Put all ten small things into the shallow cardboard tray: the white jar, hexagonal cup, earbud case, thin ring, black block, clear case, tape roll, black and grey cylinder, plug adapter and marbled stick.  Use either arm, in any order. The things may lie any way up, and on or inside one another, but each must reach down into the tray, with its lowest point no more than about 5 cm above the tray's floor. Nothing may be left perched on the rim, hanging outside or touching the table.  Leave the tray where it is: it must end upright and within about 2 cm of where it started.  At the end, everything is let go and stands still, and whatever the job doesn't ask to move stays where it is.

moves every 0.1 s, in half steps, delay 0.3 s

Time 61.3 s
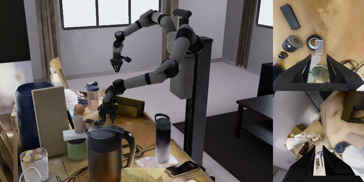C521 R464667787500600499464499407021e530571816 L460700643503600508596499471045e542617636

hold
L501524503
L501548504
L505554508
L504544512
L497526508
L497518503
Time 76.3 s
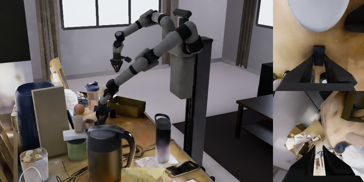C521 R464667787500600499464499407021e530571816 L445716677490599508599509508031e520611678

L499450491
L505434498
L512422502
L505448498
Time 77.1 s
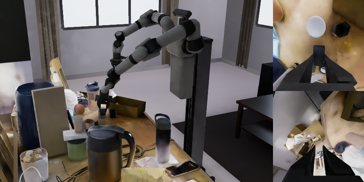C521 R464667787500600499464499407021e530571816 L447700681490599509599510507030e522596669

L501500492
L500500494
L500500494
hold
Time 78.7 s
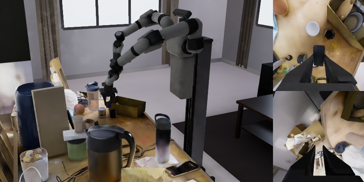C521 R464667787500600499464499407021e530571816 L457689686495599510595502530030e525583666

L554490556506478494490e507496479
L530492541505488498490e505500485
L530500530505486498490
L545510533506478494490
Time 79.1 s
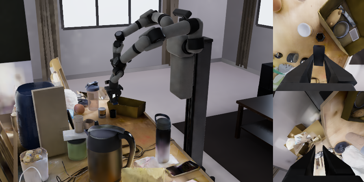C521 R464667787500600499464499407021e530571816 L465687692497599511591498542030e526580664

L560512551508478490490
L532504541506488496490
L529508536505488498490
L542514543506480496490
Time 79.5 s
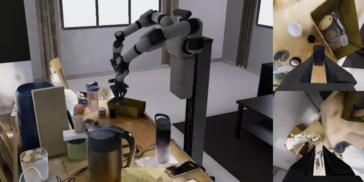C521 R464667787500600499464499407021e530571816 L473687699499599514584493554030e527581661

L557520555510478491490
L534512540506488494490
L529514532506486496490
L538522541506478496490
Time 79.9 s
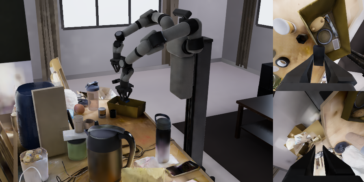C521 R464667787500600499464499407021e530571816 L482690706500599516576489564030e527585659

L552532555509476493490
L531520539508488496490
L527528531506488496490e491506518
L528536535508482496490e489508524
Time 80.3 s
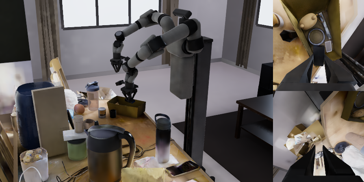C521 R464667787500600499464499407021e530571816 L489694712502598519566484574030e527590658

L526534539505484498490
L514524533504486499490
L510526525505490498490e490508522
L507528515505490498490e490498528
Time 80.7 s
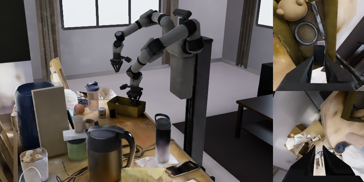C521 R464667787500600499464499407021e530571816 L497700718504597523556479580030e526594660

L498518516504494499490
L493512521506496502490
L498512518506496500490
L503510516504496499490e493494521
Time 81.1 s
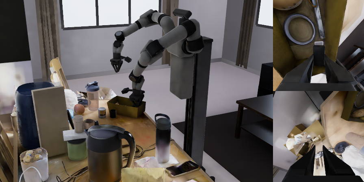C521 R464667787500600499464499407021e530571816 L501707720505597524549477584030e525597662

L499508515e492490523
L490504516
L488506515
L493508514
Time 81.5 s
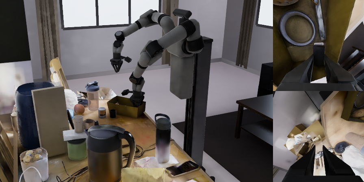C521 R464667787500600499464499407021e530571816 L502710720505597525546476586030e524598664

L496504518
L496502516504502501514
L497500514504502501510
L497500514504502501509
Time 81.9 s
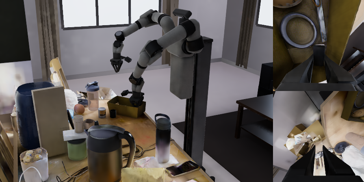C521 R464667787500600499464499407021e530571816 L500711720504597525545476586030e523598666

L498500512
L498500512
L497500508
L498500506
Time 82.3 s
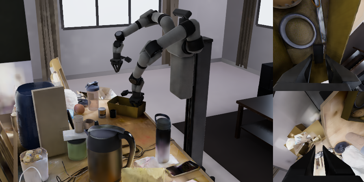C521 R464667787500600499464499407021e530571816 L500711721504597525545476586038e523598666

hold
hold
hold
hold
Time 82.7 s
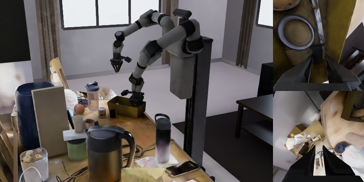C521 R464667787500600499464499407021e530571816 L500711722504597526546475585039e523598666

L498488499
L498474499
L493456491
L486444484
L466436458
L454432439
L446446432499502508527
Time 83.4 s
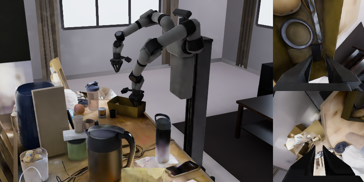C521 R464667787500600499464499407021e530571816 L499706722503596526547475585039e524594666

L449464435499510515527
L454472439499512515515e516462491
L472482465499506508500e508472501
L466486458498506512500
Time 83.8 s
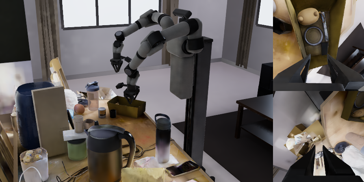C521 R464667787500600499464499407021e530571816 L491695712501596527550476583057e526584663

L457488448499510515500
L449486430496510516500
L465488451498504510500
L469492457498504510500
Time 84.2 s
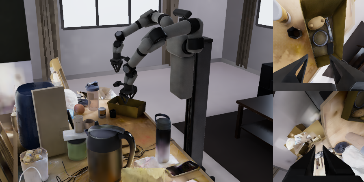C521 R464667787500600499464499407021e530571816 L484692706496596528559479578065e528580662

L461496450499510515500
L450494431498510516500e512506472
L469494451498504510500e511506476
L470498459501504509500
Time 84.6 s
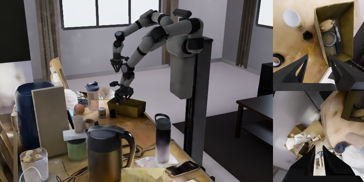C521 R464667787500600499464499407021e530571816 L477691697490595528565485574065e530578660

L460498458502510513500
L451500442500510517500
L474502459499506508500
L478506456500506506500
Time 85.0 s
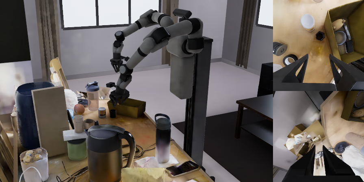C521 R464667787500600499464499407021e530571816 L469691687483594528571492570065e531579656

L465504451500510513500
L455506435498510516500e504528478
L477506458499504508500e505520481
L474504459502504507500
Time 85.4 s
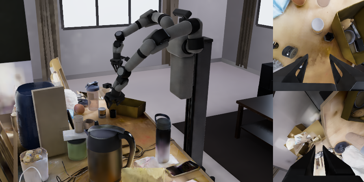C521 R464667787500600499464499407021e530571816 L461691679477592531577498564065e531582655

L459500453502510513500
L452502444501508515500
L473504469501506509500
L478506479502506507500
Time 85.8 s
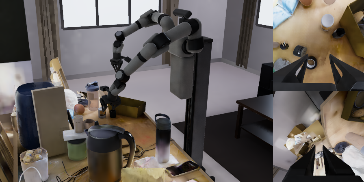C521 R464667787500600499464499407021e530571816 L454692669471591532581505558065e532586653

L476502485504508508500
L476502479502504507500
L482502479500502506500
L483500489500504506500
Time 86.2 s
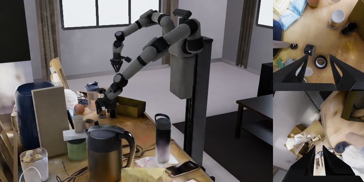C521 R464667787500600499464499407021e530571816 L448693661467588534584511554065e531591652

L485500495502504505500
L487498495
L489500494
L489498496501502503500
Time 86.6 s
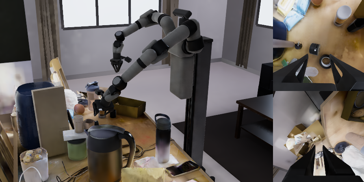C521 R464667787500600499464499407021e530571816 L445694656464587534585515551065e530595653

L489498496
L491500495501502504500
L492498497
L496498501
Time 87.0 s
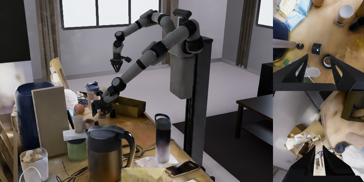C521 R464667787500600499464499407021e530571816 L443694654464586535585516550065e529597653

L496496501
L495496502
L495496502
L493496502
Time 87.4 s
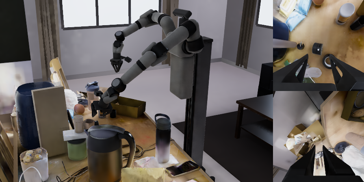C521 R464667787500600499464499407021e530571816 L442694654463586535586516549065e529598653

L496496501
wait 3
L497502501503484499511
L497506503505468498511
L497508508507462498506
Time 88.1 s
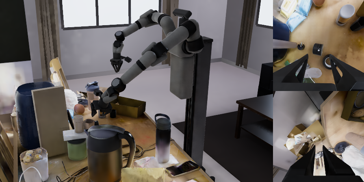C521 R464667787500600499464499407021e530571816 L442694654463586536585517549065e529598654

L495504502505462498500
L497502490503460497500
L496502492505460498500
L499506497505460498500
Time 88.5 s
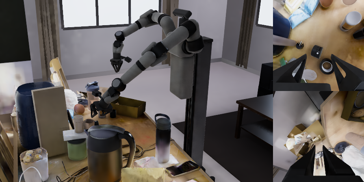C521 R464667787500600499464499407021e530571816 L441696657457585531574514565075e529598653

L501510496506460496500
L504516499506462494500
L504516499504462495500
L504514501506462496500
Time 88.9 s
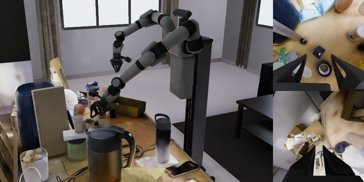C521 R464667787500600499464499407021e530571816 L439695656450584521553511584075e529597653

L502514511508462495500
L502516511506462494500
L503518510506464496500
L505518504506464496500e496526505
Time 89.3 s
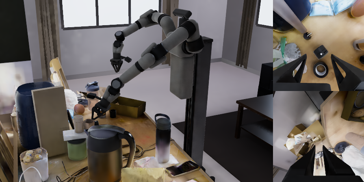C521 R464667787500600499464499407021e530571816 L438697655447584509528507596075e528600653

L507516498506462494500
L507520498506462494500
L504522501505464493500
L499540504504480495500
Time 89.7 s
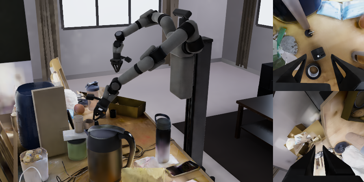C521 R464667787500600499464499407021e530571816 L437699657447585499502502600075e527604655

L494556506
L497552508
L499536515
L496520516e486508544
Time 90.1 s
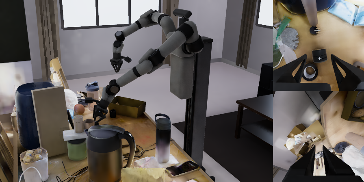C521 R464667787500600499464499407021e530571816 L436704655449586490482500598075e525609660

L498514512e490504539
L499508508503502499460
L498502510502502501460
L502502505501500498460
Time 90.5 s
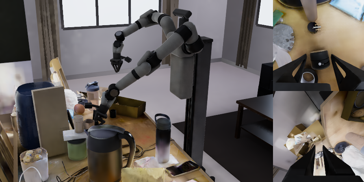C521 R464667787500600499464499407021e530571816 L435710655451586491482500598075e522613668

L502502501500500500460
L503502503501500498460
L503502499501500498460
L502492501
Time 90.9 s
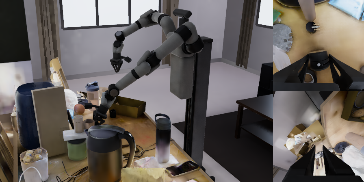C521 R464667787500600499464499407021e530571816 L435711656450586492483500599059e521613670

L503480503
L503462503
L504446489
L512432491
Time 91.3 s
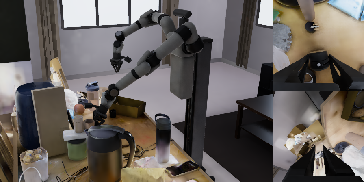C521 R464667787500600499464499407021e530571816 L435710658451587493483499599059e522613669

L519424500
L511448498
L497474486
L499494485
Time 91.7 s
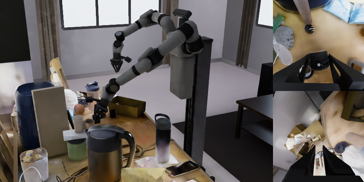C521 R464667787500600499464499407021e530571816 L437701661452587494484498599059e524607661

L502498488
L500498487
L500498489
L499496491
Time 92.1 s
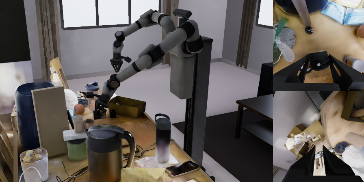C521 R464667787500600499464499407021e530571816 L438696662451587494485498599059e525602658

L500496494
L499496496
L498498499
hold
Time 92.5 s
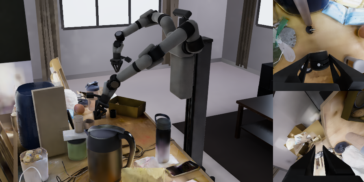C521 R464667787500600499464499407021e530571816 L438696661451587493484499599059e526602658

hold
L520492522502508501490
L540484542504516499490
L546482549504518499490
L541478540502516501490
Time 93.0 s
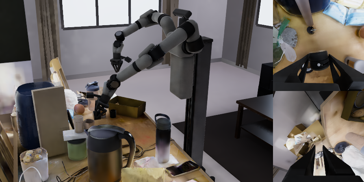C521 R464667787500600499464499407021e530571816 L439696660451587493484499599059e526601657

L548480539503516499490
L549478546504518499490
L528486527502512501490
L529488525502512501490
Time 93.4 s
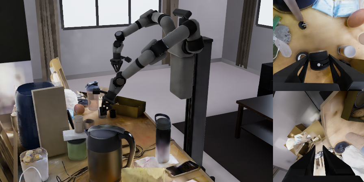C521 R464667787500600499464499407021e530571816 L448693670451587501497497600059e530594653

L540486538504516499490e510464502
L553484553505522498490e511456504
L527486537504514499490
L525486543506514502490
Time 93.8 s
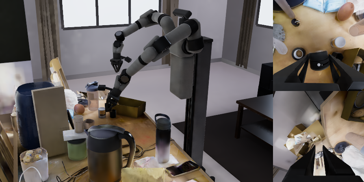C521 R464667787500600499464499407021e530571816 L456690676452587507506495600059e532588650

L541488547504516499490
L555488558505522498490
L532492535504514499490
L530492530504514501490e503478510
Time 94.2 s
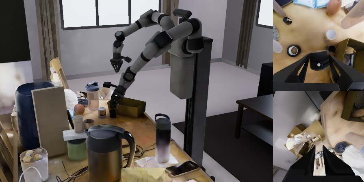C521 R464667787500600499464499407021e530571816 L463688684453587513516493599059e534583650

L542494543504518499490e504474512
L556492563505522498490
L532494552507516498490
L533498544504516499490
